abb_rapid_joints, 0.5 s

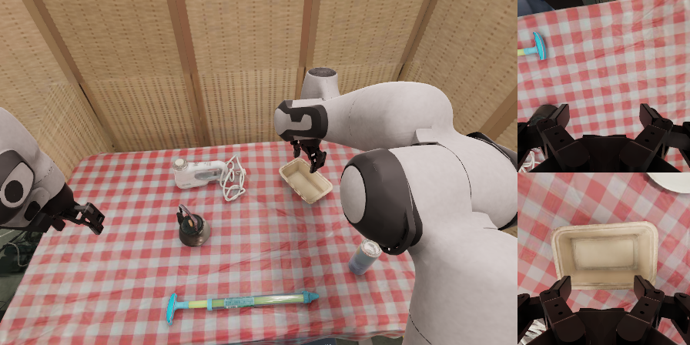R joints 1 34 5 -94 -3 128 18, 679 -180 132, -1 1 -100, -83 -56 1, 75. L joints -10 -30 30 -151 17 124 147, 360 383 252, 0 0 -100, 10 100 0, 85. Camera 39 -28 834, 65 0 -76, 1 -100 0
T_ROB_R: MoveAbsJ [1.4,34.0,5.1,-94.4,-3.3,127.5,18.5], vmax, fine, tool0;
T_ROB_R: g_MoveTo 75.2;
T_ROB_L: MoveAbsJ [-10.5,-29.9,30.3,-151.2,17.4,123.5,147.0], vmax, fine, tool0;
T_ROB_L: g_MoveTo 85.0;

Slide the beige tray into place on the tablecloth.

T_ROB_R: MoveAbsJ [1.0,34.8,5.1,-96.4,-3.7,130.9,17.2], vmax, fine, tool0;
T_ROB_R: g_MoveTo 75.0;
T_ROB_L: g_MoveTo 84.6;
